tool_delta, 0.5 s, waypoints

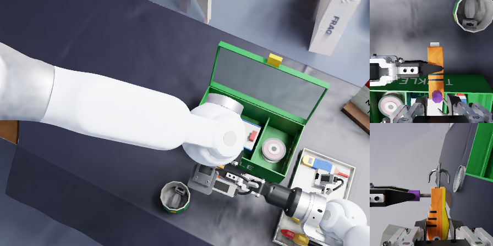R 76 893 248, -91 6 41, 15 97 21, 30. L 82 844 274, 13 97 21, -92 4 38, 27. Camera 1026, 0 92 38, 100 0 0

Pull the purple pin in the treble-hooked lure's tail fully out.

R501499500500500500488 L482507489499500481516
